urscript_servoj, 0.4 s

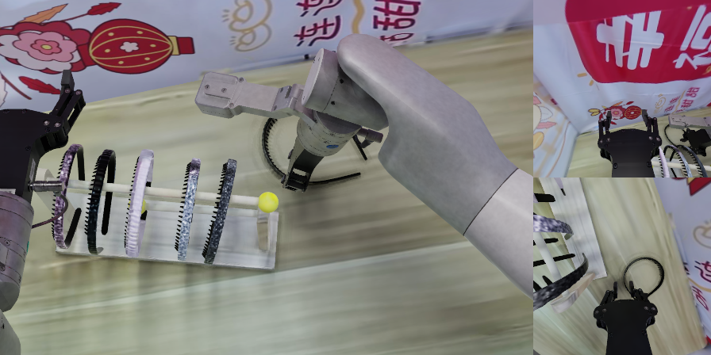R joints 59 13 -64 -56 -4 58 61, 539 -55 70, 11 18 -98, 90 -43 2, 27. L joints -12 12 1 -117 -15 51 -3, 566 207 332, 96 -17 -24, -18 -98 0, 71. Camera 173 48 1026, 35 -7 -93, -18 -98 0
servoj([1.0381, 0.2240, -1.1201, -0.9731, -0.0709, 1.0199, 1.0675]) # right
rq_move(158) # right
servoj([-0.2029, 0.2099, 0.0150, -2.0444, -0.2632, 0.8959, -0.0539]) # left
rq_move(0) # left

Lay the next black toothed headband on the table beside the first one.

servoj([0.6579, 0.5743, -0.8468, -1.4717, 0.1291, 0.7019, 0.8156]) # right
rq_move(152) # right
